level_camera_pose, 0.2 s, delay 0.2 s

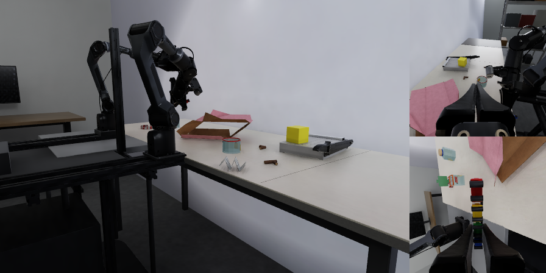R -138 83 1277, -36 62 70, 37 78 -51, 13. L -122 -76 1392, 71 28 -64, -67 2 -74, 0. Camera 271, 0 18 98, 100 1 0
R465521569464562570537578449013 L469481598571528436433502426000

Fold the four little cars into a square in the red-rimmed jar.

R464510573460549578557579480000 L470482598571527435432500427000
